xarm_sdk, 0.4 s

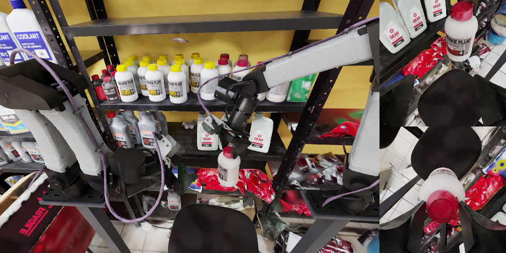R 138 -82 -48, -32 40 -86, 82 57 -4, 47. L 70 58 -53, 65 -75 -15, -76 -65 -3, 85. Camera -293 4 375, 80 8 -59, 7 -100 -4
right.set_servo_cartesian([138.3, -82.3, -48.2, -177.2, -30.3, 123.3])
right.set_gripper_position(463)
left.set_servo_cartesian([69.6, 58.0, -52.7, -167.5, -81.4, -61.9])
left.set_gripper_position(829)

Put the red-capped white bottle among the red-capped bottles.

right.set_servo_cartesian([128.2, -62.7, 16.1, -179.8, -33.4, 128.2])
right.set_gripper_position(32)
left.set_servo_cartesian([72.3, 22.7, -52.2, -173.8, -84.5, -56.5])
left.set_gripper_position(826)
